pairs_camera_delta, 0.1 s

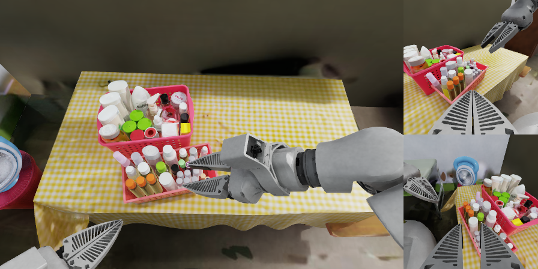R -20 91 521, -74 16 66, 22 -86 47, 40. L -183 198 510, 56 -32 77, 76 56 -32, 0. Base. Camera 716, -1 -48 -88

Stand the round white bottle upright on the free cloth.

R: position x=+0 y=+0 z=+0 rotation rx=+0.0 ry=+0.1 rz=+0.1 grip=+1 | L: position x=+0 y=+0 z=+0 rotation rx=-0.1 ry=-0.1 rz=-0.1 | base forward=+9 left=+3 turn_left=+0.2
